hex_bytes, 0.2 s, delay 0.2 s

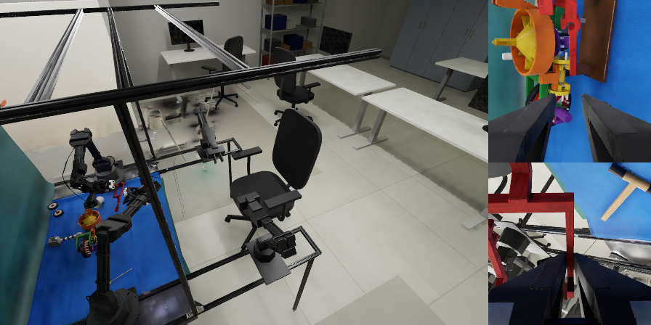R -718 960 943, 44 72 54, -89 44 15, 3. L -618 964 838, -84 53 -12, 48 83 28, 18. Camera 1182, 0 63 77, 100 0 0

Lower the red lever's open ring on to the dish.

7F87FD7FE7F78097FCFFF800800800800800800BBC
